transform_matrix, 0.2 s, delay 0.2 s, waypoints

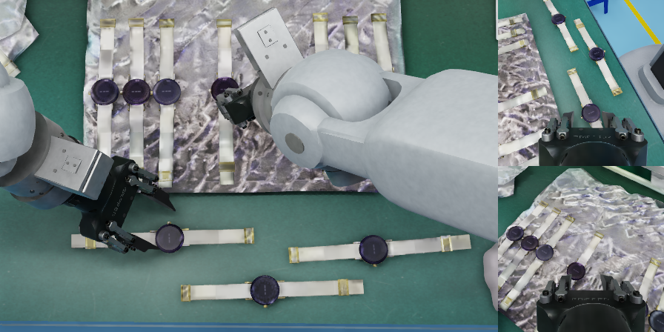R 595 6 57, 40 25 -88, 54 -84 1, 48. L 424 100 42, -17 -44 -88, -93 35 0, 47. Camera 309 -8 855, 23 1 -97, 1 -100 -1
right matrix: 0.740 0.542 0.399 0.595 0.482 -0.840 0.249 0.006 0.470 0.008 -0.883 0.057; gripper: 0.048
left matrix: -0.313 -0.935 -0.168 0.424 -0.825 0.355 -0.441 0.100 0.471 0.000 -0.882 0.042; gripper: 0.047

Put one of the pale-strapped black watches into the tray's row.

right matrix: 0.743 0.539 0.398 0.596 0.476 -0.843 0.251 0.027 0.471 0.003 -0.882 0.046
left matrix: -0.414 -0.883 -0.221 0.419 -0.782 0.469 -0.410 0.102 0.466 0.003 -0.885 0.032
